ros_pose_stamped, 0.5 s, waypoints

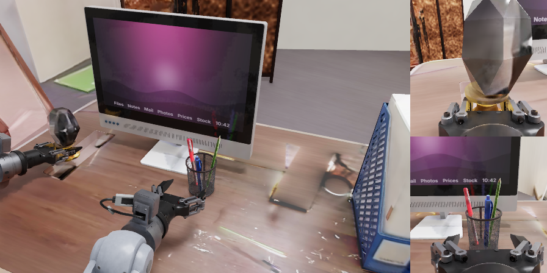R 516 -160 88, 94 25 -24, 26 -97 0, 89. L 487 290 35, 96 5 -26, 5 -100 0, 44. Camera 53 -554 637, 67 50 -55, 59 -80 0
right_pose: {position: {x: 0.5162, y: -0.1599, z: 0.0877}, orientation: {x: -0.780, y: -0.104, z: -0.612, w: 0.079}}
right_gripper: {position: 0.0892}
left_pose: {position: {x: 0.4870, y: 0.2897, z: 0.0351}, orientation: {x: -0.795, y: -0.018, z: -0.606, w: 0.016}}
left_gripper: {position: 0.0436}

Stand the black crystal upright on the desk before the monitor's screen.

right_pose: {position: {x: 0.5161, y: -0.1600, z: 0.0874}, orientation: {x: -0.780, y: -0.104, z: -0.612, w: 0.078}}
right_gripper: {position: 0.0898}
left_pose: {position: {x: 0.5364, y: 0.1987, z: 0.0473}, orientation: {x: -0.784, y: 0.063, z: -0.616, w: -0.050}}
left_gripper: {position: 0.0000}
